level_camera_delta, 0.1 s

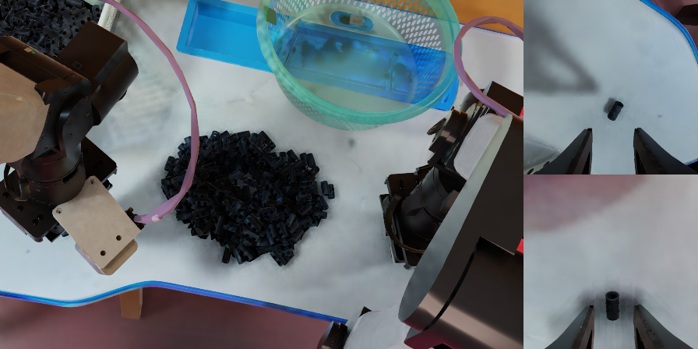R 273 745 267, 0 100 0, 15 0 -99, 25. L -99 710 268, 0 100 -1, -64 -1 -77, 27. Camera 759, 14 90 41, 99 -15 0

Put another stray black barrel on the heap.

R500500500500500500494 L500500500500500500501
